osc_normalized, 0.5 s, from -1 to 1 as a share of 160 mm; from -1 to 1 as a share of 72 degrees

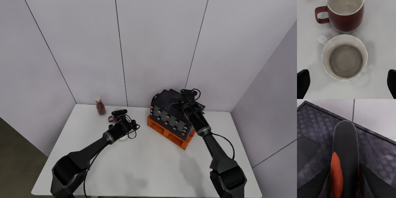R 490 -178 268, 74 -5 -67, -7 -100 0, 31. L 398 165 140, 49 19 -85, 34 -94 -1, 99. Camera -66 8 901, 68 2 -74, 6 -100 3

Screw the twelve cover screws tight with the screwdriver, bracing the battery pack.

[-0.004, -0.002, 0.001, 0.000, 0.002, -0.001, 1.00, 0.000, 0.000, 0.002, 0.000, 0.000, 0.000, -1.00]
